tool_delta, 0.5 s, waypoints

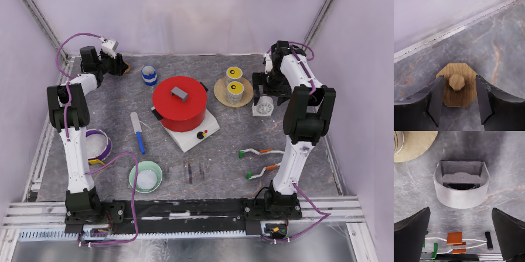R 293 807 565, -2 99 16, 100 2 -2, 87. L -340 860 808, 44 36 82, 88 -1 -47, 45. Camera 903, 1 88 47, 100 -1 0

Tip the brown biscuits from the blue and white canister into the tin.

R500500500500500500501 L502499500501501500501
